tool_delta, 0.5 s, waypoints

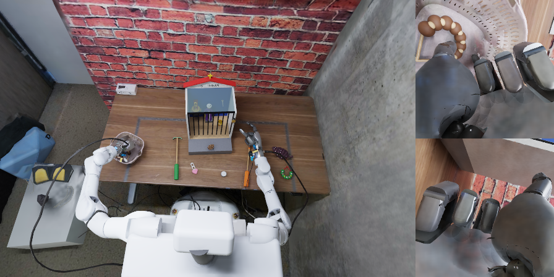R 248 1316 752, -77 -15 62, -49 -48 -73, 94, tips -33 -105 249, -34 -216 249, -3 -137 150, 18 -140 143, 34 -152 127. L -492 1421 652, -42 87 26, 53 0 85, 35, tips -47 144 238, -46 186 237, -19 146 142, 0 151 132, 19 159 122. Camera 1457, 2 89 46, 100 -2 0

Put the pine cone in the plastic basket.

Ri500500500 L506527395502497499503t500501500i500499500
